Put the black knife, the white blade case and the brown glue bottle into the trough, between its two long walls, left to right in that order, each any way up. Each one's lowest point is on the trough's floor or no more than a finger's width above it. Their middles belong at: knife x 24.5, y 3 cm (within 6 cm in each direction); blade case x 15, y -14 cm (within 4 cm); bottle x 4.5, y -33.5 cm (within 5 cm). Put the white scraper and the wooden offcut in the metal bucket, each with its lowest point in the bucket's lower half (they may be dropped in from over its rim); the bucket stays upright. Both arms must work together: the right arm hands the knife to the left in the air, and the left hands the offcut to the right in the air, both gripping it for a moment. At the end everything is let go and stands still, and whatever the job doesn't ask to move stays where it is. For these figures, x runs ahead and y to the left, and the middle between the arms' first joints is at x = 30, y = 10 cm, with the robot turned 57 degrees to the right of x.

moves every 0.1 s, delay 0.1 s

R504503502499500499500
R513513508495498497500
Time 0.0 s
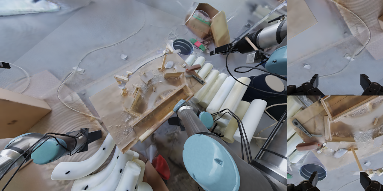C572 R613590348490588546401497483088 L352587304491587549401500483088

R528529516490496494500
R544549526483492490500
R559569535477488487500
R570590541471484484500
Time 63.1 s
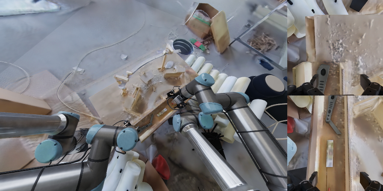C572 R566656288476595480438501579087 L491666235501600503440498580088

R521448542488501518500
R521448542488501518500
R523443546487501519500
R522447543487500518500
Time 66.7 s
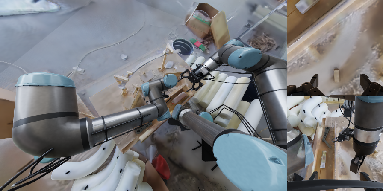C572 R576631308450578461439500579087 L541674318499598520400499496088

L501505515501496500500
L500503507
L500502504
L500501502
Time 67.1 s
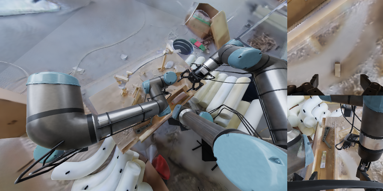C572 R576631308450578461439500579087 L542675323498598521400500492088

hold
hold
hold
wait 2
L500505500500501500460
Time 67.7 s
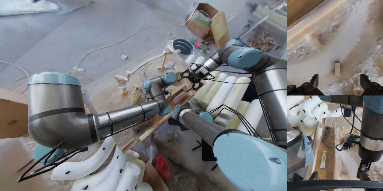C572 R576631308450578461439500579087 L542675324498598521400500491088

L500510500500500500460
L499515501500500500460
L499519501
L498521502500500500465
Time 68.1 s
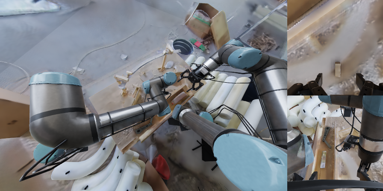C572 R576631308450578461439500579087 L542677324498598521400500491058

L498522502500500500480
L498522502500500500491
L499522502499500500491
L499522502
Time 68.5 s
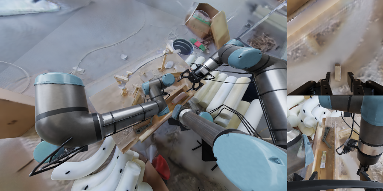C572 R576631308450578461439500579087 L542682324498598521400500491039

L499523502
L499523502
L499523502
L499520501
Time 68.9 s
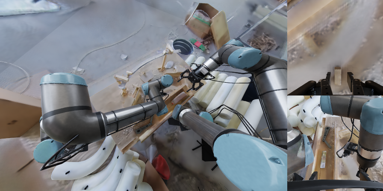C572 R576631308450578461439500579087 L542687325498598520400500491038

L499517501
L499512500
L499509500
L500506500500501500462
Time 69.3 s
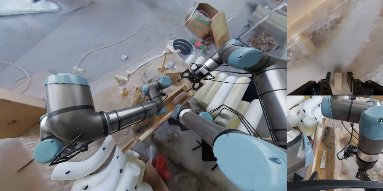C572 R576631308450578461439500579087 L541691325498598520400500491038

L500504500500501500462
L500502500500501500462
hold
L499501499500500500476
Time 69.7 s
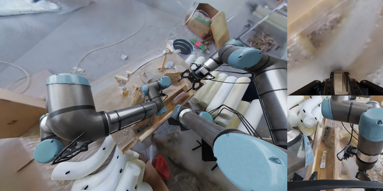C572 R576631308450578461439500579087 L541692325498598520400500491020

L499500499500500500485
L500486499500500500485
L500472499500500500485
L505456494503506499490
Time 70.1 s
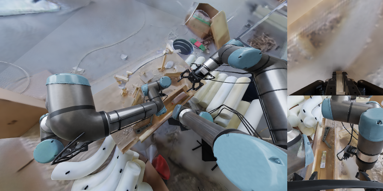C572 R576631308450578461439500579087 L541692325498598520400500492015

L511443489507512497490
L517438484510518495490
L519438479512522494490
L522439477513525494490
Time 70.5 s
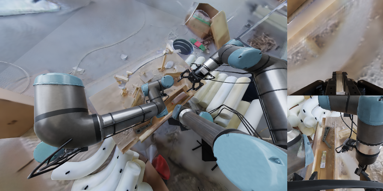C572 R576631308450578461439500579087 L543680323501597525400501500015

L523439475514526493490
L523440474514527493490
L524440474514527493490
L524440474514528493490
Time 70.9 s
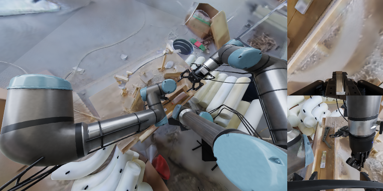C572 R576631308450578461439500579087 L548667318513593534403506522015

L524440474514528493490
L524440474515528494490
L523440474515527493490
L523440473515527493490
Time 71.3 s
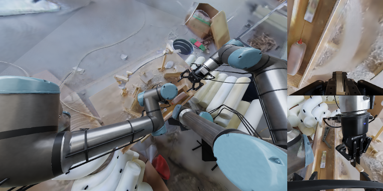C572 R576631308451578461439500579087 L554653311526588540411507545015

L523440473515527493490
L523440473514527493490
L523441473514527494490
L520448477512524494490
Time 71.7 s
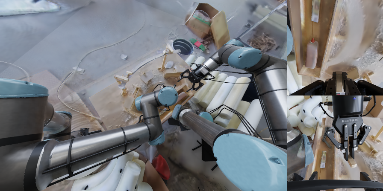C572 R576631308451578461439500579087 L560639305540581542424504564015

L517455479511520495490
L512467486507514496490
L508478490505509498490
L504486494503505499490
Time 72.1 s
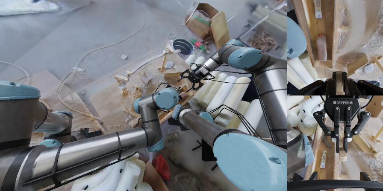C572 R576631308451578461439500579087 L564629300551576541436501577015

L502491497
L501494498
L501495499
L501496499
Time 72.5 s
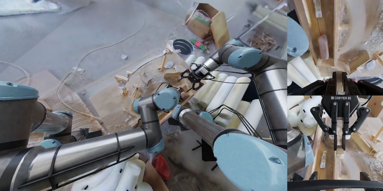C572 R576631308451578461439500579087 L565627299552575541439499579015

L501497500
L500498500
hold
hold
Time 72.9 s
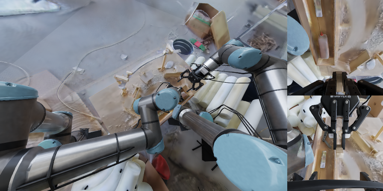C572 R576631308451578461439500579087 L565626299553574541439499579015

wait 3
R500491499498500503500
R500471498493500509500
R499451499488500515500
R499445500487500517500
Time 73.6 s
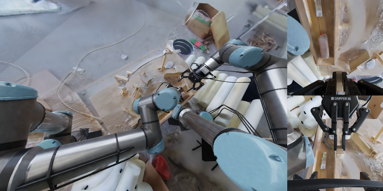C572 R576628308449576460438500579087 L565626299553574541439500579015

R499455501490500514500
R500469501494501509500
R500482501497501505500
R500491501
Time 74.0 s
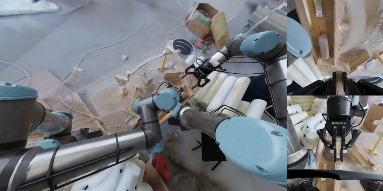C572 R576617308440565453438500579087 L565626299553574541439500579015

R500496500
hold
hold
hold
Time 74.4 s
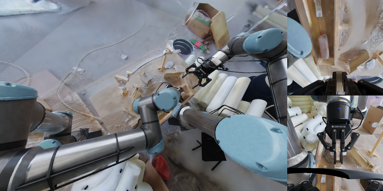C572 R576616308439564453439500579087 L565626299553574541439500579015

hold
hold
R496502498500499500460
R492504496500499500460
R492504495500500500460
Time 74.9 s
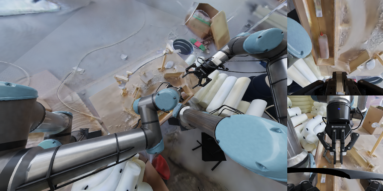C572 R576616308439564453439500579087 L565626299553574541439500579015

R490506494
R490506493500500500466
R490506493500500500480
R490507493500500500493
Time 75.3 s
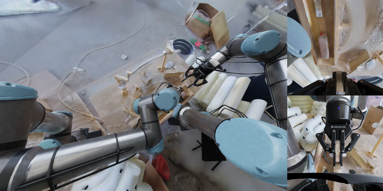C572 R573617306439564453439500579048 L565627299553574541439500579015

R491507493499500500493
R492507494
R493506494
R493506495
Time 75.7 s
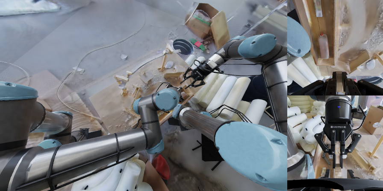C572 R572618305439564453439500579040 L565627299553574541439500579015

R494506495
R494506495
R495505495
R495505496
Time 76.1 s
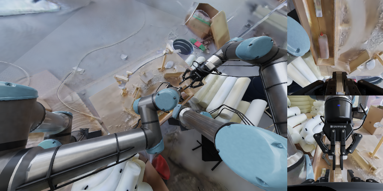C572 R570620304439564453439500579040 L565627299553574541439500579015

R496504496
R497504497
R497504497
R497503497
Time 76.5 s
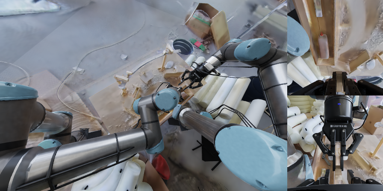C572 R569621303439564453439500579040 L565627299553574541439500579015

R497503497
R497503497
R497503497
R497503497
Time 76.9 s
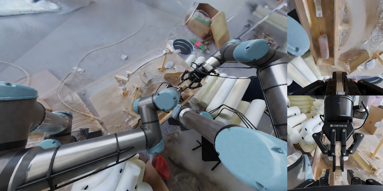C572 R569621303439564453439500579040 L565627299553574541439500579015

R497504497
R497504497
R497504497
R497503497
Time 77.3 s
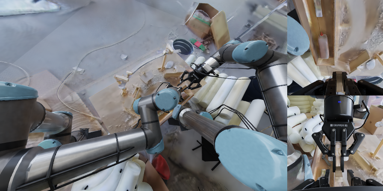C572 R568622302439564453439500579040 L565627299553574541439500579015

R497502498500500500460
R498502498500500500460
R498501499500500500460
hold
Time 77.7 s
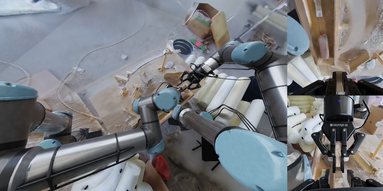C572 R568622302439564453439500579034 L565627299553574541439500579015

R499501499500499500473
R500500499500499500485
R500500499500499500485
R500500499500500500485
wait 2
L501499500500500499520
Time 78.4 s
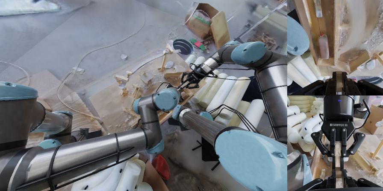C572 R568622302439564453439500579015 L565627299553575541439500579015

L501499500500500499520
L501499500500500499520
L501499501500500499520
L493488495500500500512
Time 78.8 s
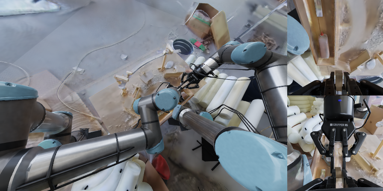C572 R567622302439564453439500579015 L565626299553574541439500579029

L486476490
L470460493500500500540
L457448497500500500540
L445443508500500500540
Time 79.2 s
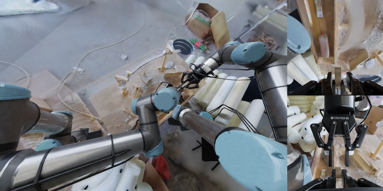C572 R567622302439564453439500579015 L562622298553574541439500579035

L437442517500500500540
L441449520500500500538
L447457520500500500523
L462470514500500500512
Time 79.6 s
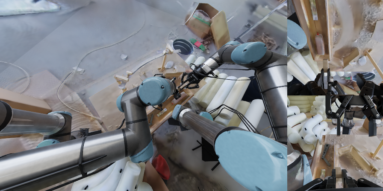C572 R568622302439564453439500579015 L549608301553574541439500579075

L475481509500500500513
L486490504
L493495502
L496498501
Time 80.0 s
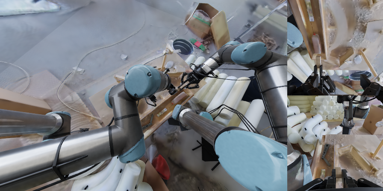C572 R568622302439564453439500579015 L542602304553574541439500579088

L498499500
hold
hold
hold
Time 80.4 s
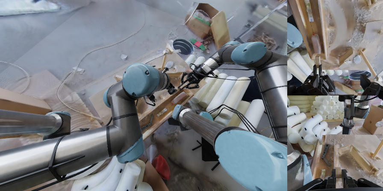C572 R568622302439564453439500579015 L541602304553574541439500579088

hold
R501500503
R506502513502499498490
R514504530505498497490
R524507551509497494490
R535511574512496492490
R545516597516496490490
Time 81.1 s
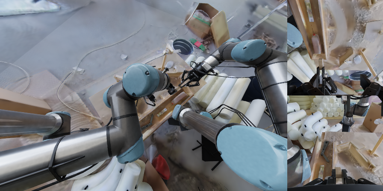C572 R570623308441567455438498578015 L541602304553574541439500579088

R554521619519495488490
R544518597515497490490
R550522612517496488490
R557528627520496487490
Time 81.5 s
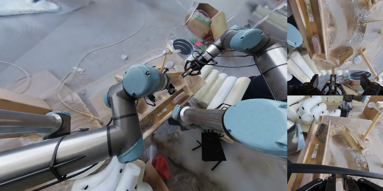C572 R582627332449577463435493576015 L541602304553574541439500579088

R546523604516497489490
R554530624519497487490
R540523592514498490490
R550530615518497488490
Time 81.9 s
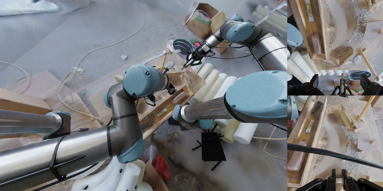C572 R594633360458587474432489572015 L541602304553574541439500579088

R558539637521497486490
R548533614517498488490
R556541632520498486490
R541531597515498490490
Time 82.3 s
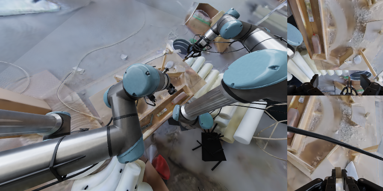C572 R606641388468594487429485569015 L541602304553574541439500579088

R548539615518498488490
R553547630521499486490
R544539607517499488490
R548546618520499486490
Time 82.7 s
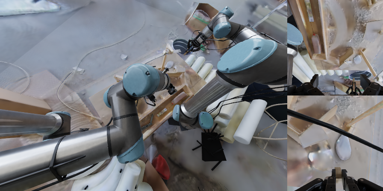C572 R617650416478597501426482565015 L541602304553574541439500579088

R549550621521500486490
R538541595517500489490
R540545599518500488490
R539547596518501488490
